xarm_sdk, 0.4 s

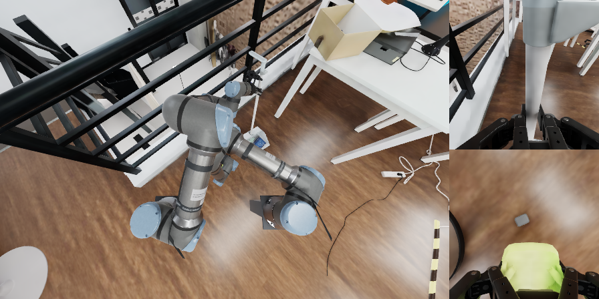R 364 30 83, 0 0 -100, -100 3 0, 71. L 752 -242 614, 52 -64 -56, -70 -70 14, 21. Camera 78 -7 1322, 33 0 -94, -1 -100 0
right.set_servo_cartesian([364.2, 30.1, 82.6, -179.9, -0.1, -91.9])
right.set_gripper_position(691)
left.set_servo_cartesian([752.2, -242.0, 613.6, 166.3, -54.7, -34.1])
left.set_gripper_position(199)

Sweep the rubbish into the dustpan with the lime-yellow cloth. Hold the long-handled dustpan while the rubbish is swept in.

right.set_servo_cartesian([379.7, 38.9, 53.0, -180.4, -0.1, -93.0])
right.set_gripper_position(592)
left.set_servo_cartesian([752.2, -241.9, 613.3, 166.3, -54.7, -34.1])
left.set_gripper_position(4)
